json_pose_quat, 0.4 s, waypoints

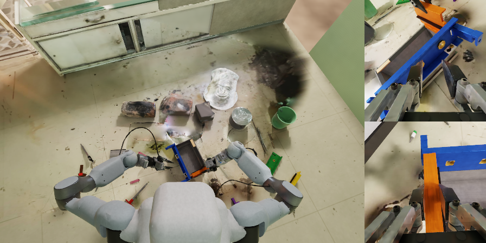R 283 -129 167, -29 63 -72, 91 42 0, 20. L 318 57 192, -1 -84 -55, -90 24 -36, 28. Camera 46 15 1509, 41 -2 -91, 0 -100 2
{"right": {"position": [0.283, -0.129, 0.167], "rotation": [0.314, -0.501, -0.780, -0.204], "gripper": 0.020}, "left": {"position": [0.318, 0.057, 0.192], "rotation": [0.256, 0.466, -0.746, 0.401], "gripper": 0.028}}

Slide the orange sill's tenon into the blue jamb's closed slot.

{"right": {"position": [0.280, -0.126, 0.166], "rotation": [0.318, -0.500, -0.780, -0.203], "gripper": 0.006}, "left": {"gripper": 0.029}}
